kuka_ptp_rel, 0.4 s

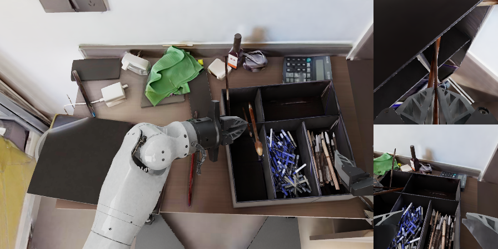R joints -119 -78 124 -134 0 49 48, 356 -295 236, 77 24 -59, 29 -96 -1, 79. L joints 79 -85 -70 -82 -138 20 50, 455 -83 126, 37 -82 -44, 75 -1 66, 2. Camera 170 -3 843, 37 8 -93, 4 -100 -7

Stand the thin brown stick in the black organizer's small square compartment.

L: PTP_REL {A1 0.05, A2 -0.02, A3 0.12, A4 0.00, A5 0.37, A6 0.22, A7 -0.53}
L: GRIP(45.9)
